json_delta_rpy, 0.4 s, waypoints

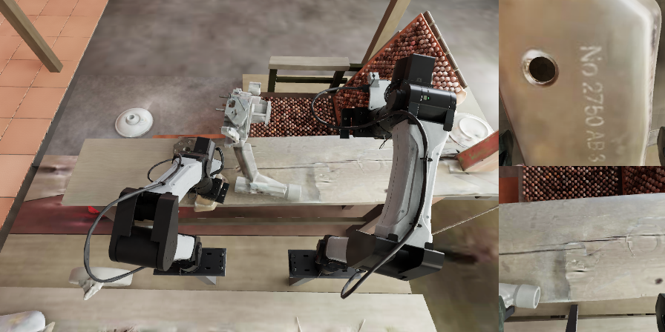R 277 -246 318, 48 0 -87, 0 -100 0, 98. L 210 166 32, 8 -2 -100, -26 -97 0, 95. Camera -123 33 845, 48 0 -88, 2 -100 1

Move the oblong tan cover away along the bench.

{"right": {"position": {"x": -0.1, "y": 0.1, "z": 0.0}}, "left": {"position": {"x": 3.8, "y": -0.4, "z": -5.4}, "rotation": {"roll": -0.1, "pitch": -0.4, "yaw": -0.1}, "grip": 0.99}}
